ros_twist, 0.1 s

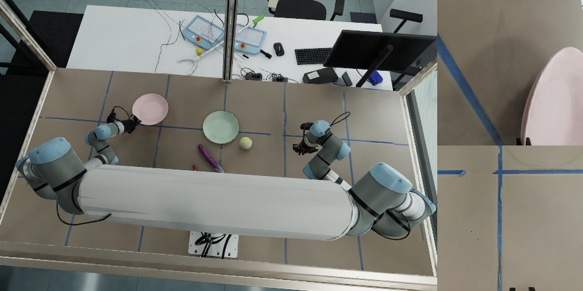R 405 -439 209, 0 0 -100, -1 -100 0, 17. L 599 520 56, 61 -37 -71, 61 -36 71, 5. Camera -165 -14 1645, 37 2 -93, 7 -100 1

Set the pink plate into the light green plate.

right_twist: {linear: {x: 0.000, y: 0.000, z: 0.000}, angular: {x: 0.00, y: 0.00, z: 0.00}}
right_gripper: {position: 0.017}
left_twist: {linear: {x: -0.047, y: -0.278, z: 0.021}, angular: {x: 0.00, y: 0.00, z: 0.00}}
left_gripper: {position: 0.000}
